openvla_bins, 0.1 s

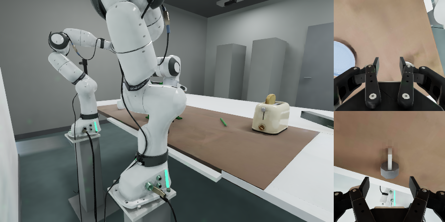R -4 52 925, -12 99 -2, 89 10 -45, 74. L -305 -259 1432, 0 98 22, -97 5 -24, 43. Camera 327, 0 -98 -22

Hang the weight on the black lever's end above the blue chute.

128 130 128 128 128 128 214 128 128 128 128 128 128 126
